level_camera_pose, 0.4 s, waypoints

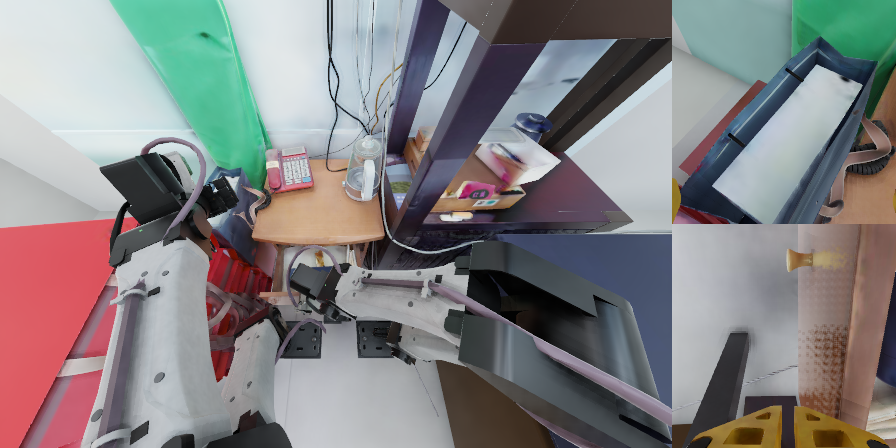R -1 576 86, -1 100 7, 0 -7 100, 4. L -316 336 278, -44 53 72, 85 0 52, 92. Camera 914, 0 85 52, 100 1 0
R500644272499600507500493600004 L421584319456553572585500552092

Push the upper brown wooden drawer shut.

R503650276502599513500487599003
